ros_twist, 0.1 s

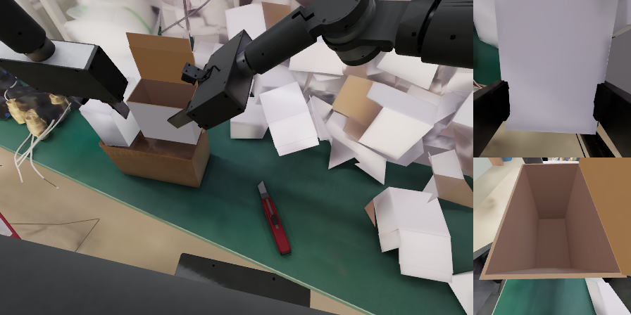R 448 181 244, -1 74 -67, 100 2 0, 69. L 431 340 223, 27 0 -96, 1 -100 1, 59. Base. Head 12 58. Camera 150 17 562, 54 10 -84, 20 -98 1

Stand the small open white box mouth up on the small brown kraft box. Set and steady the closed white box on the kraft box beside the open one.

right_twist: {linear: {x: 0.005, y: 0.007, z: -0.021}, angular: {x: 0.00, y: 0.02, z: -0.03}}
right_gripper: {position: 0.066}
left_twist: {linear: {x: 0.000, y: 0.000, z: 0.000}, angular: {x: -0.05, y: -0.04, z: 0.00}}
left_gripper: {position: 0.058}
cmd_vel: {linear: {x: 0.000, y: 0.000}, angular: {z: 0.00}}
head: {pan: 0.00, tilt: 0.00}
